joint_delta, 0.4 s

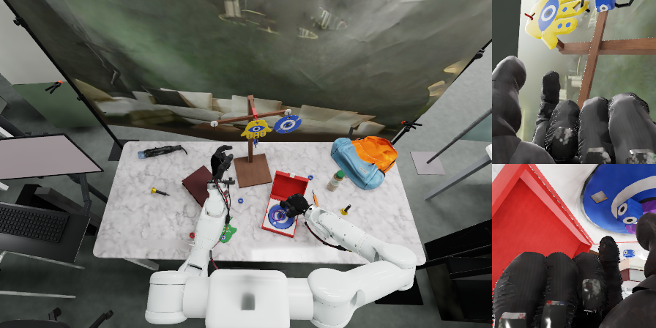R joints -42 -24 -4 -96 -35 0 -22, 400 -179 74, -16 39 -91, -91 -40 -1, 26, tips -24 -147 181, -18 -173 175, -14 -128 91, -2 -131 77, 6 -133 70. L joints 82 -88 -74 -91 -4 -22 18, 536 79 405, 13 -62 77, 98 18 -3, 24, tips -32 148 194, -15 168 191, -29 126 96, -17 127 82, -2 122 75. Camera -26 -5 1291, 49 2 -87, 1 -100 -1

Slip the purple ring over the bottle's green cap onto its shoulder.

R484475493518499520491503t500500500i500500500 L500500500500500500500502t500500500i501499500
